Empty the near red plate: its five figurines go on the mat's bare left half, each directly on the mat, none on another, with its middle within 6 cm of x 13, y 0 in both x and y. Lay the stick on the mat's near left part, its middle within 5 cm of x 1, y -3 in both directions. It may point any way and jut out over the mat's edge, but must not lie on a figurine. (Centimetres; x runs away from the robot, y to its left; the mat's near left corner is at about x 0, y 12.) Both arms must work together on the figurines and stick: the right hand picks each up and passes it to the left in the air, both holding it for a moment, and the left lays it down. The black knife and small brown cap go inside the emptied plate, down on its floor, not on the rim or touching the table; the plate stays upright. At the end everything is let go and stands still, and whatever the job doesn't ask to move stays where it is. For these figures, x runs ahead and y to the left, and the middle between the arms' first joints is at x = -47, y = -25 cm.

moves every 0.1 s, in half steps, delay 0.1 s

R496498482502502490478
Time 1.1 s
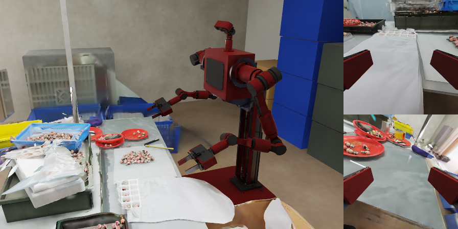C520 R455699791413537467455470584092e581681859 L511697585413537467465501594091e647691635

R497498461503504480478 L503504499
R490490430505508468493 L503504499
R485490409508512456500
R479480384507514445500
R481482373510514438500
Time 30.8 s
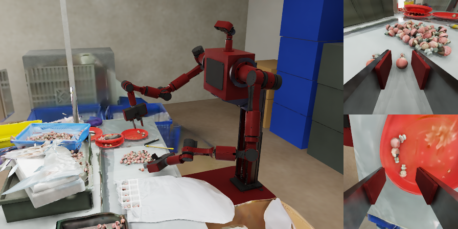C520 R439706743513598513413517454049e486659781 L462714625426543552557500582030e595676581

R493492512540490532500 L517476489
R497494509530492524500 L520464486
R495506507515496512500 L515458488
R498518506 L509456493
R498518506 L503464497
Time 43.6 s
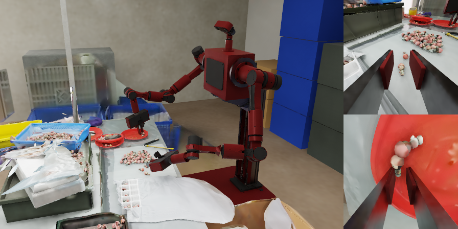C520 R443718742515598513422520440013e492663779 L467701604426543552557500582024e600670572

R500500500500500500493
R500500500500500500493
R500500500500500500493
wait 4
R500492500 L500500517500502500510
R500482500 L499498536500504500510
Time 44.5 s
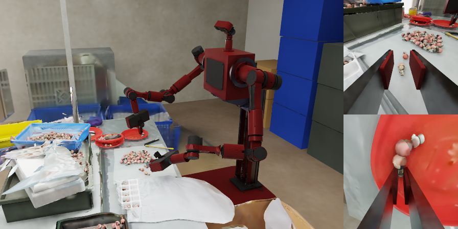C520 R443718742515598513422520440008e491663779 L467701604426543552557500582027e600670572

R499470497 L497496567500508500500
R500460496 L497494588499512502500
R504458478494502500493 L497494607499514502500
R510460461488502498493 L494494619500514500500
R518472440482502496493 L496492626500514500500
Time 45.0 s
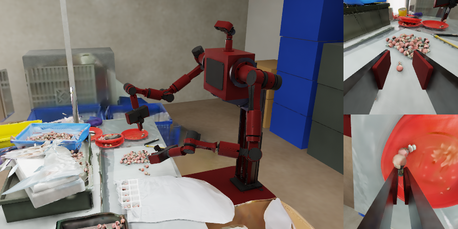C520 R444709738516598510422518440008e491660777 L467700626431543559565500576034e596673578

R523486427479504494493 L496492626500516500500
R525492422476504495493 L495492628500516500500
R524494424478504496493 L495490624500514500500e459524564
R526494422479504494493 L494490626499516502500e458522568
R526494424479504494493 L495490624500516500500
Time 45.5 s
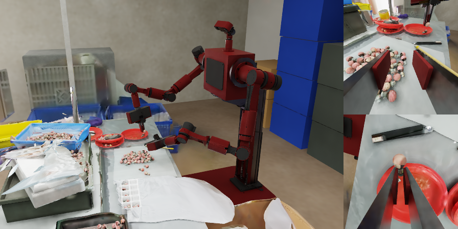C520 R449705719520598490421510440008e494659771 L465698659440543568575500566034e586678591

R520494433480504497493 L497490607502512501500
R522494436481504495493 L497494595500512500500
R520496446482504496493 L497496571500508500500
R515496452486502497493 L496494556500506500500
R513496460488502498493 L493502536
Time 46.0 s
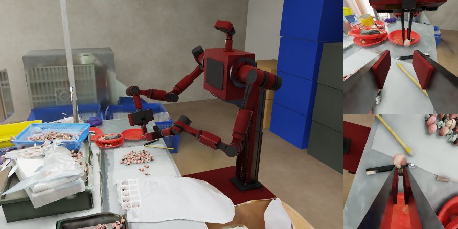C520 R455704702523593473419503442007e498659766 L465696684447542574581500558034e576680604

R510496467490502498493 L488508521
R508498477494500498494 L491508514
R506498483496500499494 L493504512
R503500492 L496502505
hold
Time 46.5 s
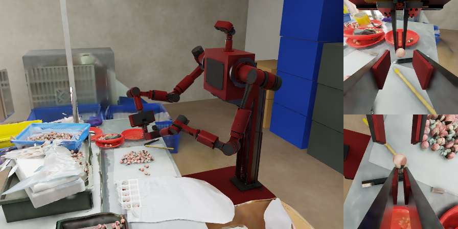C520 R457703696524591466418500442007e500658764 L463697689448543574582500557034e574680607

hold
hold
L496500505
L494500511
L490504516
L487508517
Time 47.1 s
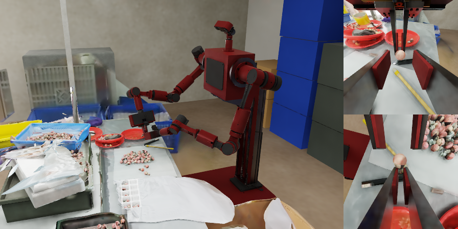C520 R457703696524591466418500442007e500658764 L462698690448543574582500557034e573680608

L491506514
L494504511
L496502505
hold
hold
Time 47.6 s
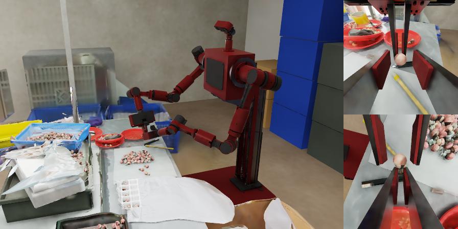C520 R457703696524591466418500442007e500658764 L460699693448543574582500557034e571680611

hold
L499504502500500500475
L499506502500500500475
L499504502499500502492
L501502503500500500493
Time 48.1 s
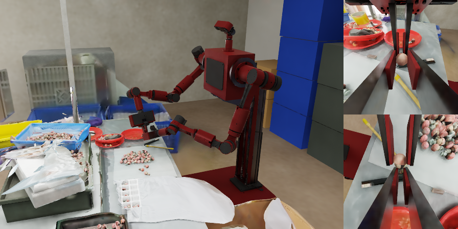C520 R457703696524591466418500442007e500659764 L459700693448543574582500558016e571680611

L502500501500500500493
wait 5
R500500500500500500540
R500500500500500500540
R500500500500500500524
hold
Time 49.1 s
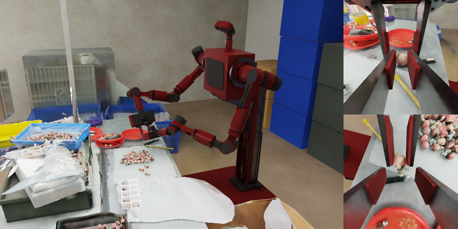C520 R457703696524591466418500443048e500659764 L459700693448543574582501558016e571680611

hold
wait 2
R494496511 L508494484
R485494522 L517488466
R481496535507510498500 L522490434500494500490
R478494547516520497500 L523492408500490500490
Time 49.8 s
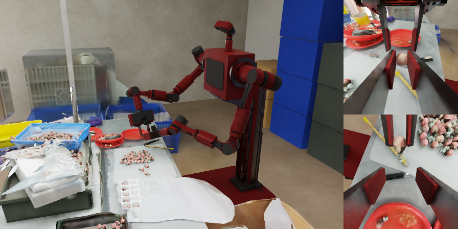C520 R455703699524591467417501444049e499659765 L462698688447542574581500558016e574680607

R483496551525534494500 L519504385500486500490
R490500552534544493500 L514510375500484500490
R493500555539546493500 L514512369500484500490
R493498553538548490500 L514510371500484500490
R493498555540550491500 L513512366501482498490
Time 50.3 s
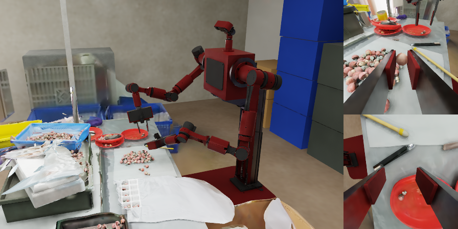C520 R451702713520597485403517481049e497657765 L466699657438542566573501568016e588679592

R493500555539548493500 L514512371501482498490
R494498551537546492500 L514512369500482500490
R495498549535544492500 L514510371500482500490
R495498543530536494500 L508526392500484500490
R495500537525532494500 L502540413498488499490
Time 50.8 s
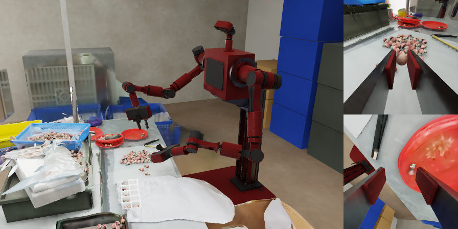C520 R450702726526596509408522531049e492651764 L469702623428542555561501579016e600676580

R497514526516522497500 L496546458501494498490
R495524519509512499500 L490546492e491516524
R497526514505506498500 L493536502e493516525
R497524508 L497526501
R498518506 L499518502
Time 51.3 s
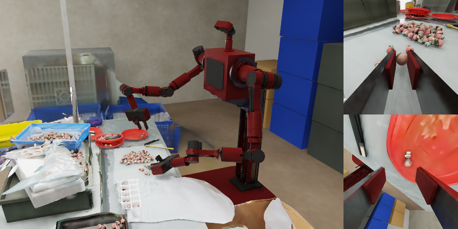C520 R449706732531594516414521547049e489649765 L468713614426542552558501582016e601677581

R499514504 L500514500
R501508503 L500506500
hold
hold
hold
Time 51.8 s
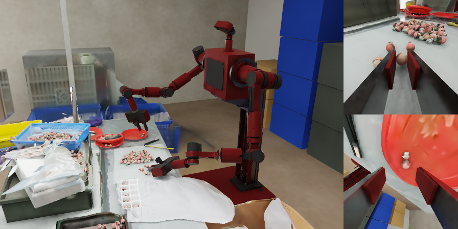C520 R449708733531594516414520547049e490650766 L468714614426542552558500582016e601677582

hold
R499504502506496507477 L500500500500500500514
R498510506515492512477 L500500500500500500514
R498518506511494506492 L500500500500500500505
R499520504
R498520506 L506494496
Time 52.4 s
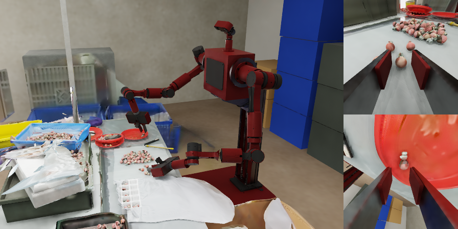C520 R449711734526594523412514545028e491650765 L468715614426542552557500582030e601677582

R498520506 L512486492
R499516504 L517474489
R499512504 L520464486
R496510505 L515458488
R493508506 L507456494
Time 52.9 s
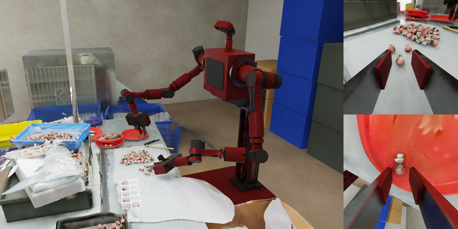C520 R448715735526594523412513545027e491651766 L472709612426542552557499582030e605676579

R492508505 L503466497
R491508507 L503476499
R494504504 L501488498
hold
hold
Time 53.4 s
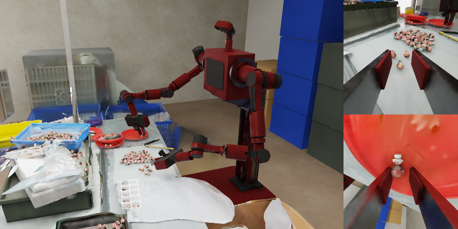C520 R447717736526594523412513545027e490651767 L473703612426542552557499582030e606674576

hold
R500500500500500500481
R500500500500500500481
R500500500500500500493
R500500500500500500493
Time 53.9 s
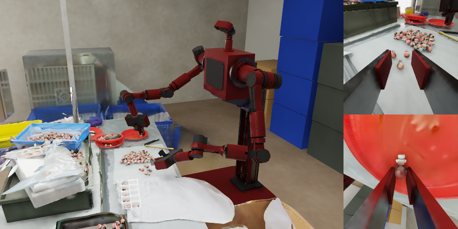C520 R447717736526594523412513545016e489651767 L473703612426542552557500582030e606674576

R500500500500500500493
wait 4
R498486499 L499498521500502500500
R498474499 L496496541500504500500
R498456493497496501490 L492492574500510500500
R498444489496494500490 L489492598500514500500
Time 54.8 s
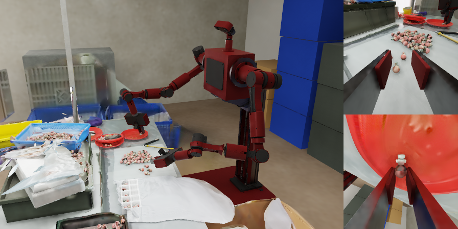C520 R446713736526594522412514545016e490650766 L472702617427543554559500580030e604675578

R507460464482476502490 L487490617499516502500
R513478441468458505490 L486486631499518502500
R523492432463454503490 L484486635500518500500
R522498434461452503490 L484486630500516500500
R521498431460450504490 L485484633500518500500
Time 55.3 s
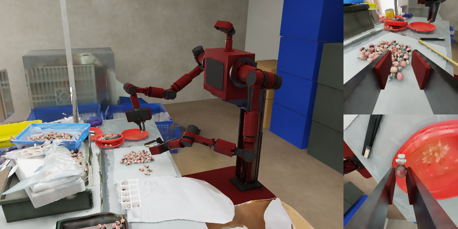C520 R449705723519598506402518511016e495654764 L469699650436543564571500570030e592679589

R520496433462452505490 L486486629500518500500
R521496431463454503490 L486488619500516500500
R520496433463454503490 L487488604502514501500
R519496443467460503490 L491488578502510501500
R516498451471466502490 L494492557500508500500
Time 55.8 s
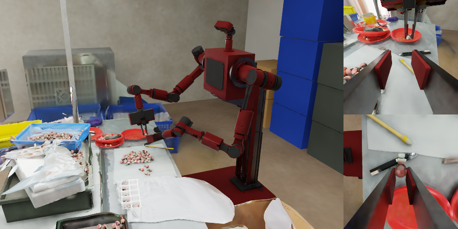C520 R454704705518596479408509461016e500659764 L465696680446542573580500559030e579681602

R513498458476470502490 L492502540
R512498468480476501490 L487508523e490504526
R508498477487484501490 L491506514
R506498485491490501490 L494504511
R503500492496494500490 L496502505
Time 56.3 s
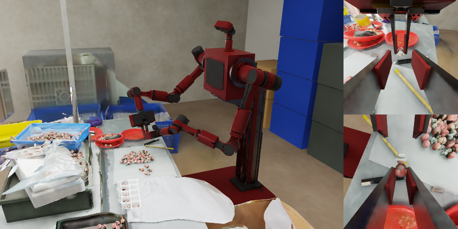C520 R457703696523591466420498440016e501659765 L463697688448542574582500557030e574681609

hold
hold
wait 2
L495506509
L490510516
L487508519
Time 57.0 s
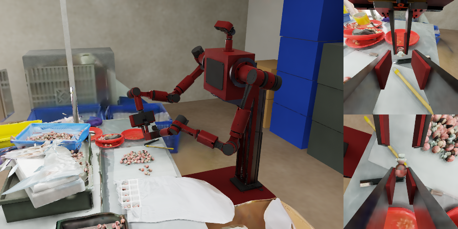C520 R457704696524591466421498439016e501659765 L462698690448543574582500557030e574681610

L487508519
L491506514
L492504510
L496502505
hold
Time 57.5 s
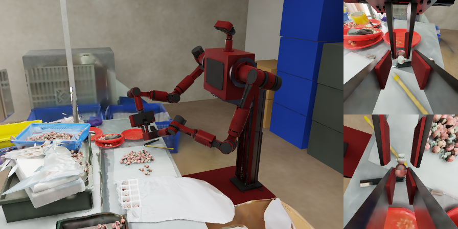C520 R457704696524591466421498439016e501659765 L460700693448543574582500557030e571681613

hold
hold
L500500500500500500470
L500500500500500500470
L500500500500500500491
L500500500500500500491
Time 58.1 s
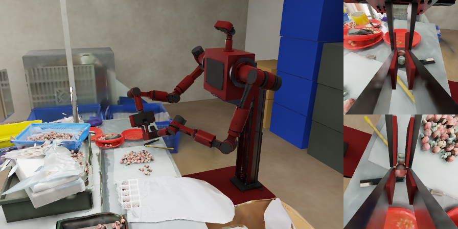C520 R457704696524591466421498439016e501659765 L459700693448543574582500557010e571680613

L500500500500500500490
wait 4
R500500500500500500535
R500498500500500500535
R500498500500500500515
hold
hold
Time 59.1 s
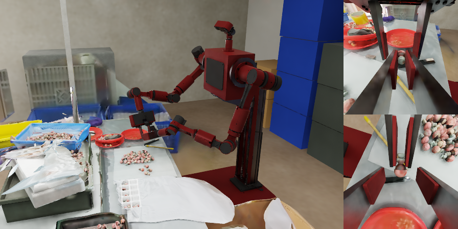C520 R457704696524591466421498439050e501659765 L459700693448543574582500557010e572681612

hold
R495498507 L507494486
R491498514 L517488470
R489496519503496503500 L524490441500494500490
R487492523504490506500 L530492419500490500490
R506496502507480509500 L527500397500486500490
R526500482512472515500 L525508381500484500490
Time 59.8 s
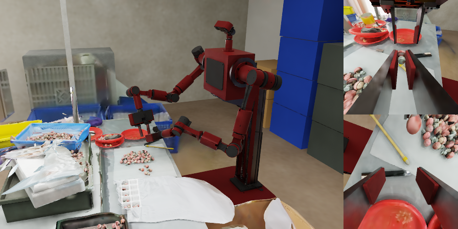C520 R455703699523592469425497434050e499659765 L464697679445542572579500561010e580682605

R539500470515466518500 L527512376498482499490
R540502466514464520500 L526512377498482499491
R540502466514464520500 L526512377500482500490
R540500466514464520500 L525510375500482500490
R534500470513468517500 L525510381500482500490
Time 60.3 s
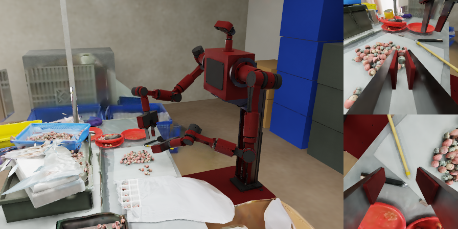C520 R465703692513598488450496414050e503655758 L471700647434543561568500573010e596682591

R531500473512472515500 L525512381500482500490
R527500478508476514500 L516528406500486500490
R524502481507478511500 L508542426498490499490
R518506485507482509500 L501546464501494498491
R514510490506486507500e523496483 L494544493
